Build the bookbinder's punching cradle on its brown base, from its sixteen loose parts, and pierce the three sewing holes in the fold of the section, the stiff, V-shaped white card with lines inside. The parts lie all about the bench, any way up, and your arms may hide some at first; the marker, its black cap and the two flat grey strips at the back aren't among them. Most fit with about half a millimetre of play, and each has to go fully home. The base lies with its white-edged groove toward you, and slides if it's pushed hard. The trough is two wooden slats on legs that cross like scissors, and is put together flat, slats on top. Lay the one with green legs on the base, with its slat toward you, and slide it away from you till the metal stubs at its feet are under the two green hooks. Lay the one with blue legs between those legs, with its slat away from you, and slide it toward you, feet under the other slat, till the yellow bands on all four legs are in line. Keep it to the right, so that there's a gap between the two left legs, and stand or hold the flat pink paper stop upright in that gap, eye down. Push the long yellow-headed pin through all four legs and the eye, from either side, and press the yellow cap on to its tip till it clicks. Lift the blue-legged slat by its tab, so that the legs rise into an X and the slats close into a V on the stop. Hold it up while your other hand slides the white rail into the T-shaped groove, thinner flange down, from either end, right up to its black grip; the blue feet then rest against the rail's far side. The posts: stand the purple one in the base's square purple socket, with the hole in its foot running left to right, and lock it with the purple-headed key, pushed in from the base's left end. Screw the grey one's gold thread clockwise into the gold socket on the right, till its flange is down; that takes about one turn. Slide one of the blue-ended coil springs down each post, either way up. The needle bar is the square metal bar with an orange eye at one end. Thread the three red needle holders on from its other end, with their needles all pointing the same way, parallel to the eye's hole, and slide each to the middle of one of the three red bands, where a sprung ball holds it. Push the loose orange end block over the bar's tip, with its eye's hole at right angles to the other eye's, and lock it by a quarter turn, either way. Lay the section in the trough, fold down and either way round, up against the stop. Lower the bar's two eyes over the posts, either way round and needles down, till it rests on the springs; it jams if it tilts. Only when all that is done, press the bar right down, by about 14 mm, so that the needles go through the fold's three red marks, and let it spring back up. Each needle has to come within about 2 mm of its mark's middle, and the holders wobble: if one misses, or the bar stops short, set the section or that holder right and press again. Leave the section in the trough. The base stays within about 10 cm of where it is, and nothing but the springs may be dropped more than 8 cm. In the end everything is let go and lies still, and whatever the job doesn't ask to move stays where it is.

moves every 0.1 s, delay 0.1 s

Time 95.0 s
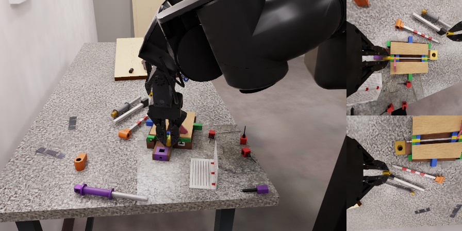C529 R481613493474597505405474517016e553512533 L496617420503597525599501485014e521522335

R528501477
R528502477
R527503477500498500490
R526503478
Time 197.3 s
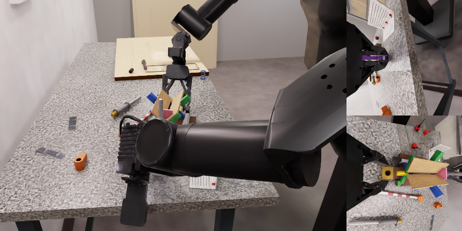C529 R501624477493586450401500515057e568518542 L489622398511570570401500515015e549537315

L501500505
L501500506
L501500504
L501500502
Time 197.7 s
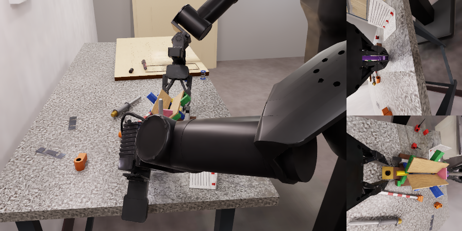C529 R501624477493586450401500515057e568518542 L489622400511570570401500515015e548536315

hold
hold
R500500500500499500482
R500500500500499500482
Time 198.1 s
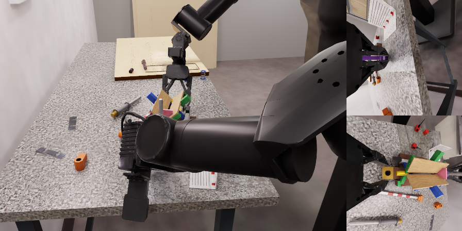C529 R501624477492586450401500515055e568518542 L489622400511570570401500515015e548536315

R501500499500500499486
R500500499500500500492
R500500499500500500492
R500500499500500500491
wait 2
L500500502
L500500504
L501500506
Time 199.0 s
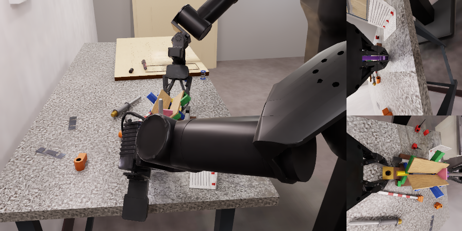C529 R501624477493586450401500515048e568518542 L489622400511570570401500516015e548537315

L501500507
L501500506501499499490
L500501505502499499490
L500500503500500500490
